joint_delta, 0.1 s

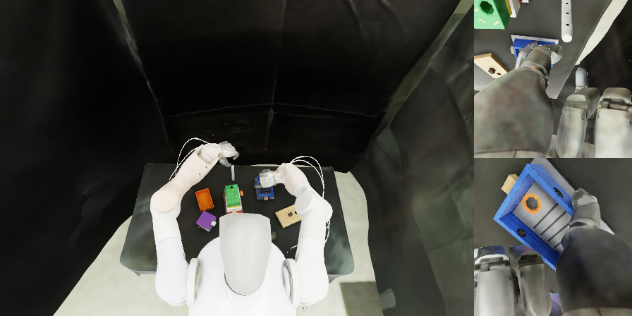R joints 94 -17 -58 42 -129 -52 23, 586 -150 48, 50 2 -86, 3 -100 0, 93, tips -62 -44 199, -61 -156 198, -22 -78 97, -3 -80 91, 16 -85 80. L joints 95 -20 -9 51 -107 12 23, 630 47 209, 13 -8 -99, 80 -58 15, 32, tips -45 76 196, -43 116 196, -25 78 97, -3 80 93, 15 86 83. Camera -113 10 1352, 56 0 -83, 0 -100 -1

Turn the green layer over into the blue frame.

R541485500545502516507502t500500500i500500500 L500500500500500500500502t500500500i500500500
